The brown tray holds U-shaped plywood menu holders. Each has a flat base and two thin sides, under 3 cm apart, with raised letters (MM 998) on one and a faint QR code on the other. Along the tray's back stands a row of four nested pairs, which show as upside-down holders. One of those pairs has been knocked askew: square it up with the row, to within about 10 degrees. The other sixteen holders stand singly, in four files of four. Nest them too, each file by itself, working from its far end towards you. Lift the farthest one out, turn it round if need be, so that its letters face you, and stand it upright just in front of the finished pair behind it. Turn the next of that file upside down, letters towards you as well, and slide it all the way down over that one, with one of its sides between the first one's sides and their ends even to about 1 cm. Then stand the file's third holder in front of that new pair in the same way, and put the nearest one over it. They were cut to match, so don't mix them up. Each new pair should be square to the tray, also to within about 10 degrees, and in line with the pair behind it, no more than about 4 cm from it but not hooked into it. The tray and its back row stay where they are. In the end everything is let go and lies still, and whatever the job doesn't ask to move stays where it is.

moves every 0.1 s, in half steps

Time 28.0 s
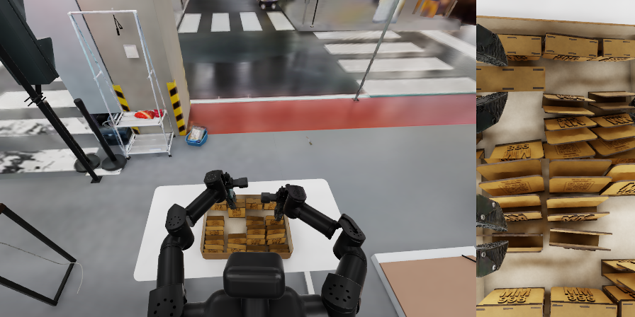C546 R550789408486599501501499600014e602711337 L494780423528596500499501400034e445702345

R497538497 L500564506
R497530497 L501552502
R497520497 L500538497
R496512498499498498487 L502522499
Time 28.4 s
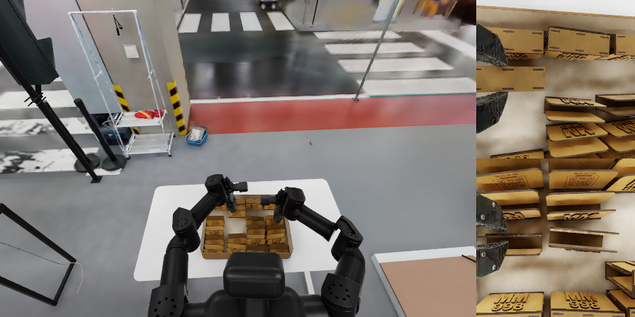C546 R550794408486599500501500600012e600713337 L493789424528596500499500400034e450705345

R497506500499498498487 L502512499
R499502498500500500492 L503506500500500500514
R500498500 L503506500500500500509
R500484500 L502502499500500500507
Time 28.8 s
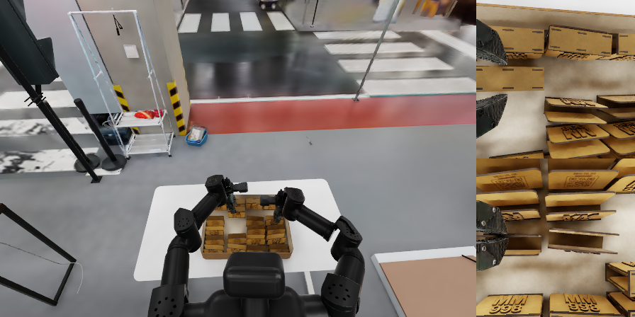C546 R550794408486599500501500600003e600712337 L494790424527596500499500400041e451706345

R500468500
R500428503 L500472500
R500398503 L500442500
R499388524508498501499 L502420496
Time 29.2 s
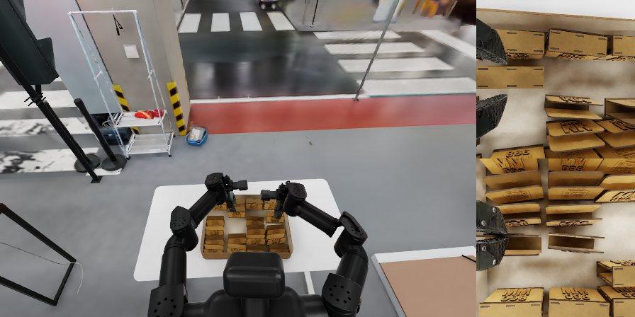C546 R550779408486599500501501600003e603707338 L493783423527596499500499400042e447704345

R500392537516498500499 L505412488
R501436526510500499499 L505446490
R501478510 L507482499
hold
